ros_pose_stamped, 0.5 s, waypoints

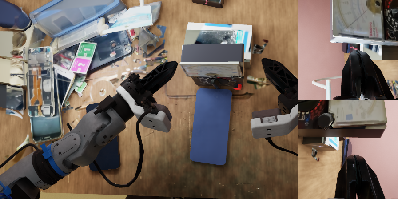R 318 -172 102, 75 63 -21, 27 -1 96, 0. L 318 -11 107, 69 -68 -26, -36 -1 -93, 0. Camera 153 -194 712, 16 34 -93, 6 -94 -33
right_pose: {position: {x: 0.3180, y: -0.1718, z: 0.1017}, orientation: {x: 0.392, y: 0.670, z: 0.593, w: 0.213}}
right_gripper: {position: 0.0000}
left_pose: {position: {x: 0.3181, y: -0.0112, z: 0.1068}, orientation: {x: -0.399, y: 0.687, z: -0.586, w: 0.160}}
left_gripper: {position: 0.0000}

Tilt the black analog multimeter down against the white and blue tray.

right_pose: {position: {x: 0.3184, y: -0.1720, z: 0.1015}, orientation: {x: 0.395, y: 0.669, z: 0.593, w: 0.211}}
left_pose: {position: {x: 0.3285, y: -0.0122, z: 0.1025}, orientation: {x: -0.374, y: 0.683, z: -0.595, w: 0.197}}
